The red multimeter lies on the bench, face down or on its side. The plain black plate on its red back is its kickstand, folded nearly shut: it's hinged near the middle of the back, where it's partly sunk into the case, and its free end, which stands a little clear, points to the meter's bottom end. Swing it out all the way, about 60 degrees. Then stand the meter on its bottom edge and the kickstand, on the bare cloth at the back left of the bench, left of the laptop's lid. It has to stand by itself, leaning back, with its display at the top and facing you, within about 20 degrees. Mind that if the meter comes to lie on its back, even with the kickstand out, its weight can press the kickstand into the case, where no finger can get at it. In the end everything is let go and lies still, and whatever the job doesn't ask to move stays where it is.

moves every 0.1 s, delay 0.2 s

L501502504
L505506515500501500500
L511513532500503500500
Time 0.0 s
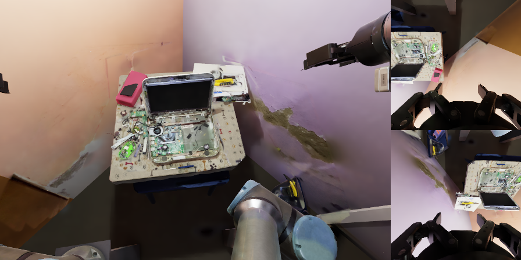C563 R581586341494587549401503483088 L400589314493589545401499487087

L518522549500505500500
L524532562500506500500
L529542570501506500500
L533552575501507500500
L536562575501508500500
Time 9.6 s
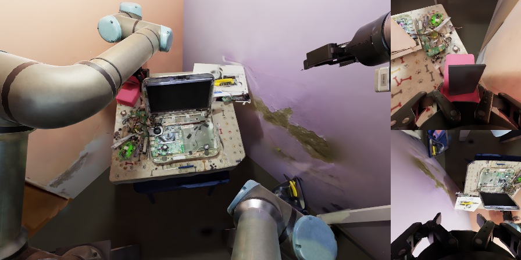C563 R581586341494587549401503483088 L442687393489591461404500529079

L500500500500500500460
L500494500
L500488500
L500482500502500500490
L500480501504500499490
L500484501504500499490
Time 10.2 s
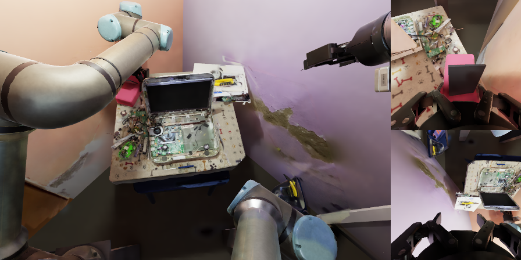C563 R581586341494587549401503483088 L442684393489591461404500529079

L500485501506500498490
L500484501508500498490
L500481501511500497490
L500485502508500498490
L500485501508500497490
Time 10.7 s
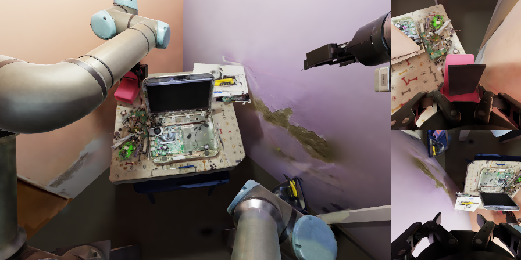C563 R581586341494587549401503483088 L442678393491595471404500529079

L500484501509500497490
L500481500512500496490
L500485501509500498490
L500491501504500499490
L500496501
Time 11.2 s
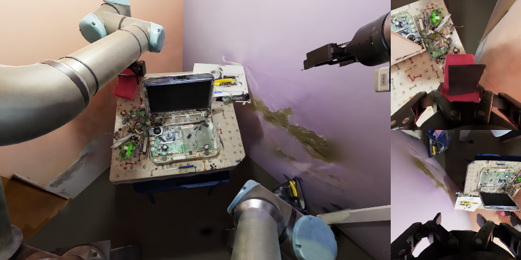C563 R581586341494587549401503483088 L442672393496599484404500529079

L500498501
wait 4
L499497498501501499490
L499493493501503495490
L499485486502505490490
L499476479503508484490
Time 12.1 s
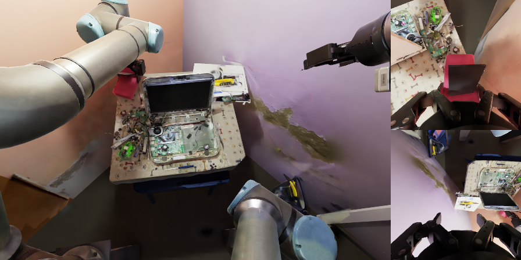C563 R581586341494587549401503483088 L442671393497599485405501530079

L500468471505510480490
L500461464507513477490
L501455459511515474490
L501449454514517473490
L502445450518518472490
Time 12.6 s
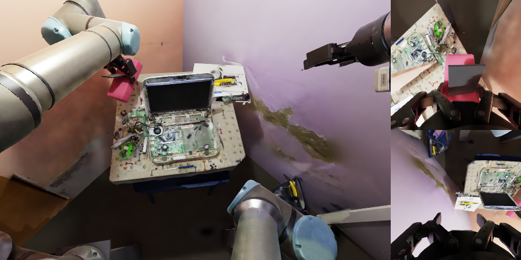C563 R581586341494587549401503483088 L442657380526596492415526546079

L503442446522518473490
L504442444525518473490
L504443442528517475490
L504445441529517477490
L504449441530515480490
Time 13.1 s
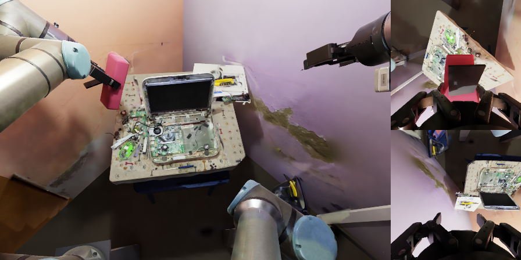C563 R581586341494587549401503483088 L444632356563577509447535578079

L504454445528513483490
L503461450526510486490
L502469458522508489490
L502477467517505492490
L502486479511503495490
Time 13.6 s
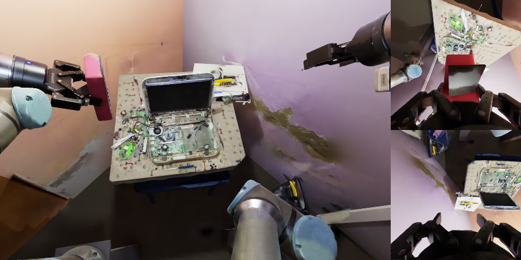C563 R581586341494587549401503483088 L445612331584549523471506596079

L501493490505501498490
L500498497
hold
hold
hold
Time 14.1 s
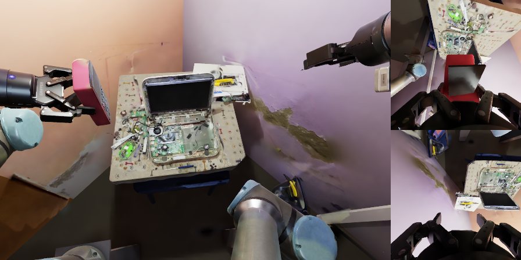C563 R581586341494587549401503483088 L446609327586545524473500596079

R495500504500497501500
R479502513501490502500
R455504525503478505500
R429506535505468507500
R405508537506459510500
R382508533508453512500
R364509521509448514500
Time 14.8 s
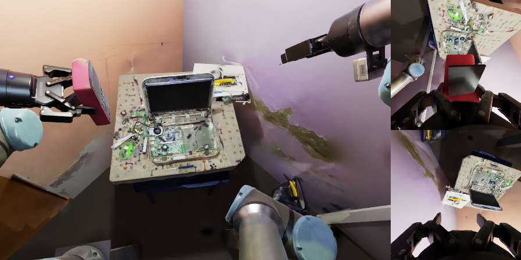C563 R558588352470583546413496450088 L446609327586545524473500596079

R352510504509447516500
R348511485509448517500
R352512467508451519500
R363511453507455519500
R381511445505461518500
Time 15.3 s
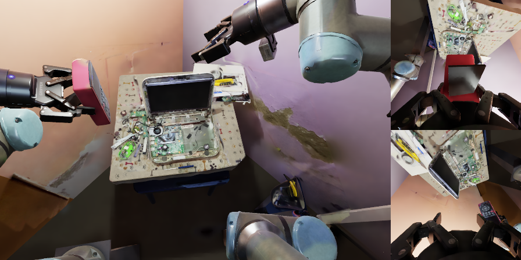C563 R494593352425565512478493403088 L446609327586545524473500596079

R403509444504468516500
R428508452503476513500
R456504468502485508500
R481502486501494504500
R496500497
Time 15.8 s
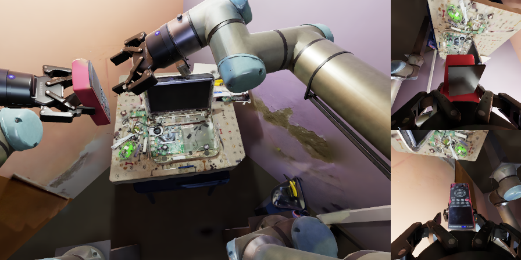C563 R453597329414546476526499403088 L446609327586545524473500596079

hold
hold
hold
R496502500
R492505499500500499500
R489507499500500498500
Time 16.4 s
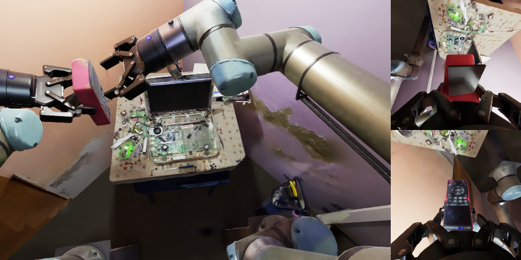C563 R452597328414545476527500404088 L446609327586545524473500596079

R491508498
R494504500
R494503499
R494504499499500499500
R493505499
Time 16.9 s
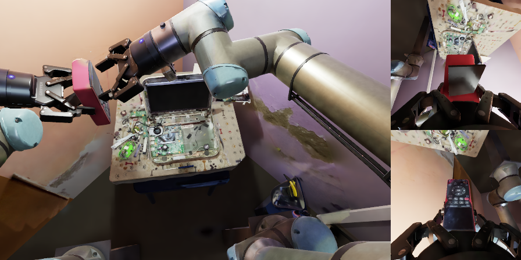C563 R448599328415547476527500404088 L446609327586545524473500596079

R494505499
R495503500
R496503499
R496503499
R496503499
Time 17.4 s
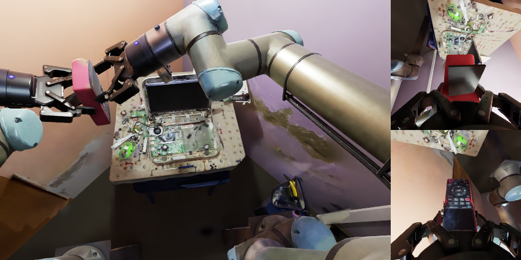C563 R446601327415547476527499404088 L446609327586545524473500596079

R496503499
R496503499
R496503499
R497503499
R498503500
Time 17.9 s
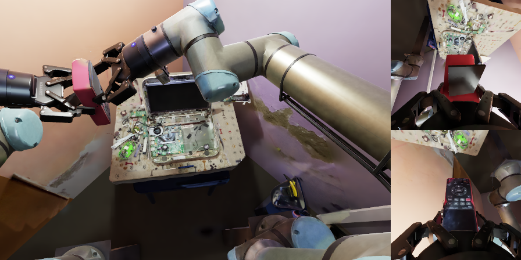C563 R444601327415547476527499404088 L446609327586545524473500596079

R498503499
R498503499
R497503499
R497503500
R497503500
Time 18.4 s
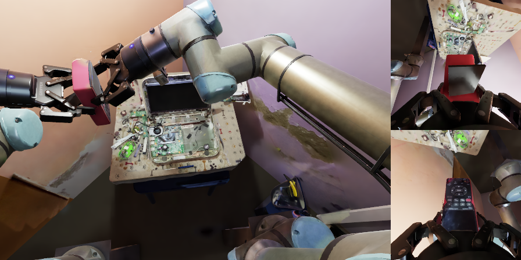C563 R443602327415547476527499404088 L446609327586545524473500596079

R497502499
R497502499
R497502499
R498503500
R499502500
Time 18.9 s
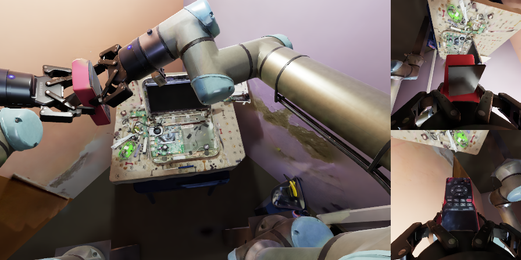C563 R442603326415547476527499404088 L446609327586545524473500596079

hold
R500501500500500499460
R500501500500500499460
R499500500500500500460
R500499500501501500460
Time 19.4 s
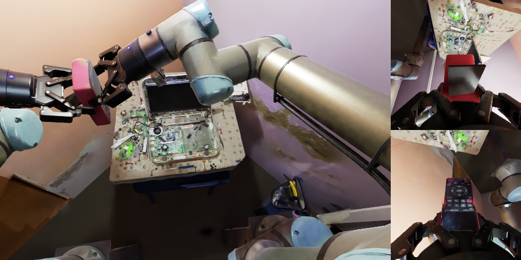C563 R442603326415548476527498404082 L446609327586546525473500596080

R500499500501501500460
R500499500500500500460
hold
hold
hold
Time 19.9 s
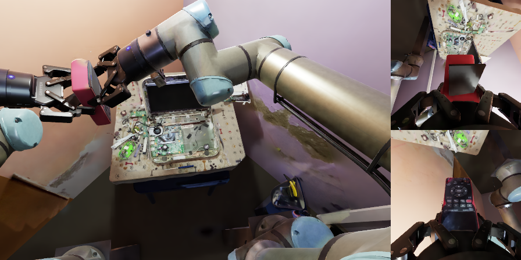C563 R442603326415548476527499404082 L446609327586545525473500596080

L500500500500501500514
L500500500500501500508
L500500500500500500508
L500500501500500500505
hold
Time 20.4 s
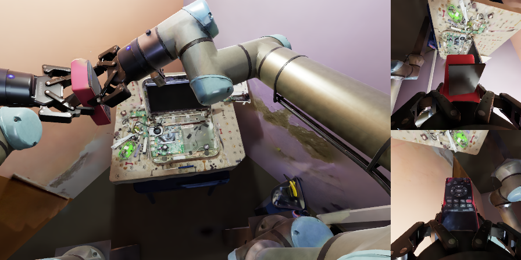C563 R442603326415547476527498404082 L446609327586545524473500596087

hold
hold
L498500500
L493497499
L486494497
L479488494
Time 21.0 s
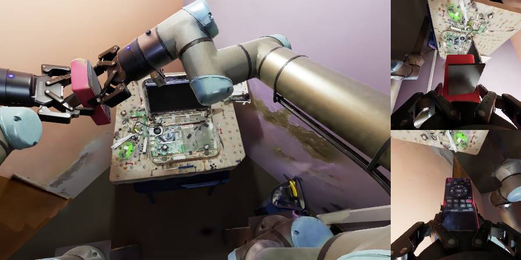C563 R442603326415547476527499404082 L445609327586545524473500596087

L475484491
L472480488501499499500
L472478485
L472477482501499498500
L475476481501499498500
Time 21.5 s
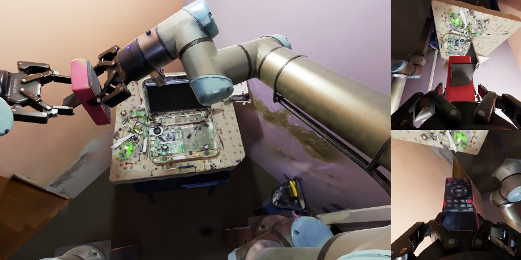C563 R442603326415547476527499404082 L434602323586545525472500596087

L478476481502499497500
L482478482502499497500
L487482485502499498500
L492489490
L497494495
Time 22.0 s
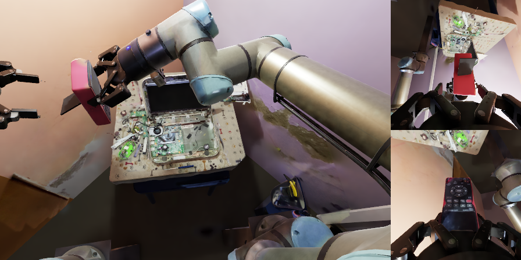C563 R442603326415547476527499404082 L425593314587541527471500596087

L499498499
hold
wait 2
R500501502500501499490
R498503506499502497490
R497506512496504493490
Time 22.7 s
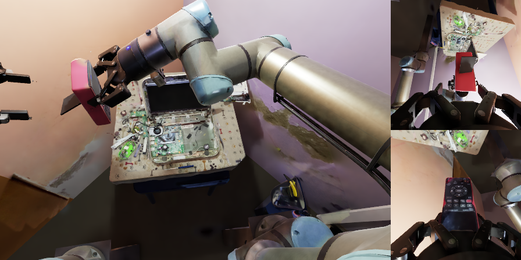C563 R442603326415547476527498404082 L424591313587541527471499596087

R494509518494507490490
R494512524492510487490
R493514529491512485490
R493514534490514482490
R492516538489517480490
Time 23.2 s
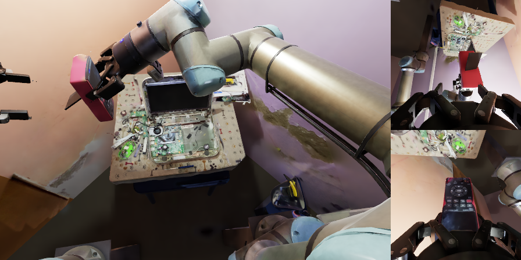C563 R439607336422560481512484402082 L424591313587541527471499596087

R493516541489520479490
R494517543490523479490
R495515545491525479490
R496515546493527480490
R497512547494528481490
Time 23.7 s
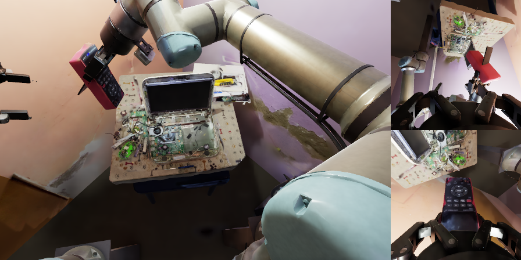C563 R436614353439579492476472407082 L424591313587541527471499596087

R498510546496530482490
R498507545498530483490
R499506543500531484490
R500503540501530486490
R501500537503529488490
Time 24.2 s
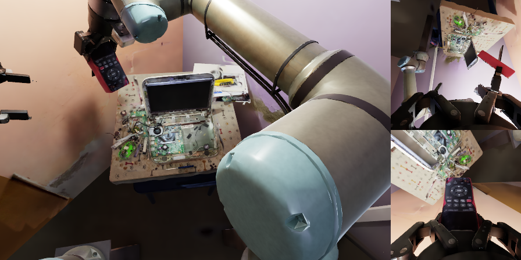C563 R435618374463593510431480430082 L424591313587541527471499596087

R501498533504527490490
R501497530505524491490
R501496526506522493490
R501496521506519495490
R501496516505516496490
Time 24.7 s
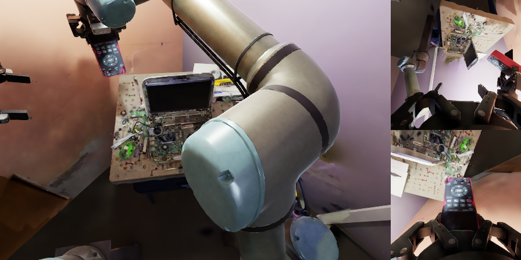C563 R435617389486595527407496464082 L424591313587541527471499596087

R501497512504511497490
R501498507503506498490
R501499503
R500499501
hold
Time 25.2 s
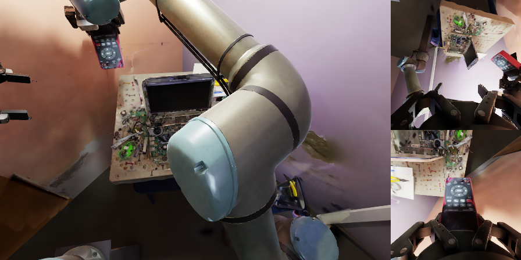C563 R435615394494594534402502480082 L424591313587541527471499596087

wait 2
R499511502
R498538508
R497574513
R501602514
R505608509501501501490
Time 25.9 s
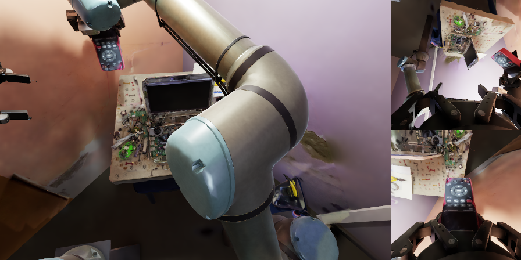C563 R434627396494594535402502480082 L424591313587541527471499596087

R509596503
R508566499
R505531499
R502508500
hold
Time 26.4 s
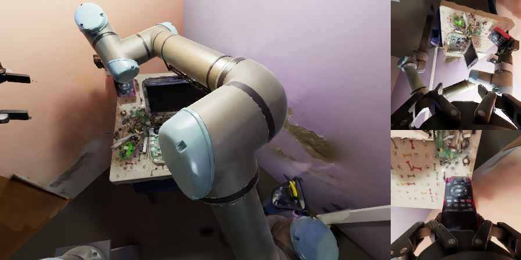C563 R437663398494593536402501481082 L424591313587541527471499596087

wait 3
R501503500
R501505500
R500506500
R500505500
R500505500
R500505499
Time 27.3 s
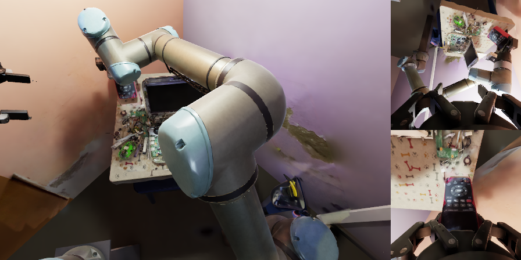C563 R437664398494593536402501481082 L424591313587541527471499596087

R500505500
R500504500
R500503500
R500503500
R500503500
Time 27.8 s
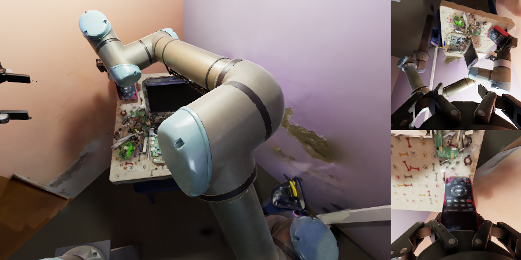C563 R437666398494593536402501481082 L424591313587541527471499596087

R500503500
R500503500
R500503500
R500504500
R500504500
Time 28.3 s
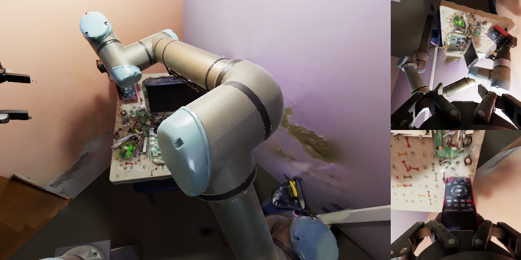C563 R437667398494593536402501481082 L424591313587541527471499596087

R500504500
R500503500
R500502500
hold
hold
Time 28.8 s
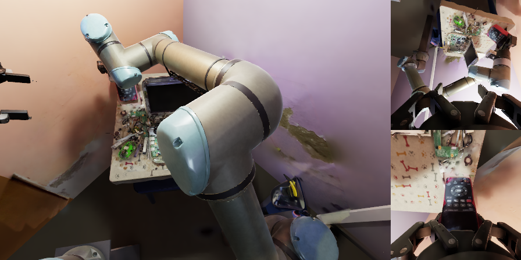C563 R437668398494593536402501481082 L424591313587541527471499596087

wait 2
R500500500500500500514
R500500500500500500506
R500500500500500500506
hold
R501494498
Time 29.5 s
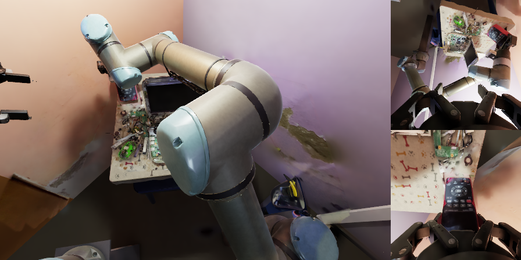C563 R437668398494593536402501481088 L424591313587541527471499596087

R501489496
R501483495
R500482495
R500487496
R500486497
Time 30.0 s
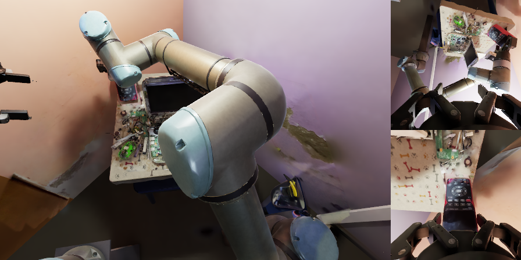C563 R438664397494593535402501481088 L424591313587541527471499596087

R500484497
R500486497
R499491498
R499497499
R499497500
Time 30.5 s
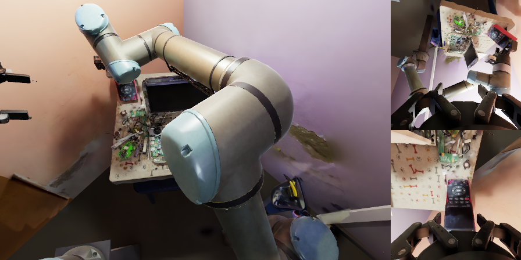C563 R438660396494593535402501481088 L424591313587541527471499596087

R500498500
hold
hold
hold
hold
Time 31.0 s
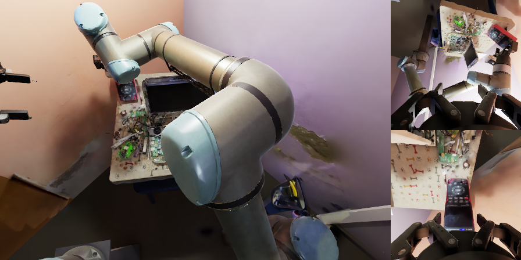C563 R437659396494593536402501481088 L424591313587541527471499596087

R501488494501500500500
R503455480504500500500
R507417461508500501500
R512394447510500501500
R516401445510500502500
R514430458507500501500
